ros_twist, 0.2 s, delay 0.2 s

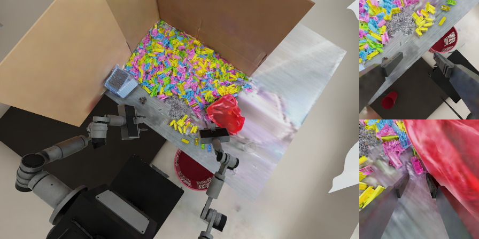R 635 -91 22, 50 42 -75, 64 -77 0, 34. L 405 189 179, 29 -29 -91, -71 -71 0, 60. Camera 391 -46 1232, 13 9 -99, 57 -82 0

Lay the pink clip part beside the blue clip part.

right_twist: {linear: {x: 0.007, y: 0.002, z: -0.010}, angular: {x: 0.00, y: 0.00, z: 0.00}}
right_gripper: {position: 0.034}
left_twist: {linear: {x: 0.000, y: 0.000, z: 0.000}, angular: {x: 0.00, y: 0.00, z: 0.00}}
left_gripper: {position: 0.060}
